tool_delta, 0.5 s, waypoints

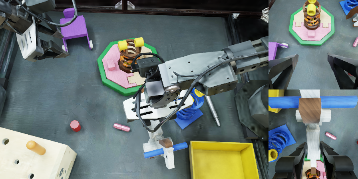R 76 557 181, -1 100 1, -97 -1 -25, 26. L -167 491 364, 62 76 20, 31 -1 -95, 50. Camera 699, 4 90 44, 100 -5 0

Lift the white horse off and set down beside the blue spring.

R508496518503501499474 L500500500500500500501
